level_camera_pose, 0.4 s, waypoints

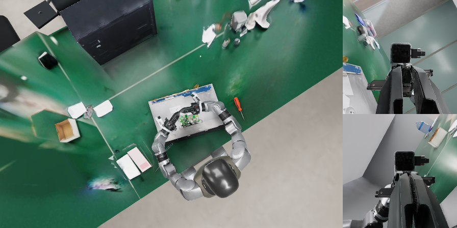R 55 1175 129, -96 -22 -19, -28 86 42, 1. L 34 1173 118, 56 -23 80, 27 -86 -43, 10. Camera 1338, 0 100 10, 100 0 0
R514794282404478481472586542001 L509793279556477580527414457010

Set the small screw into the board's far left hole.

R514794282404478481472586542000 L508793279556477580527414456000
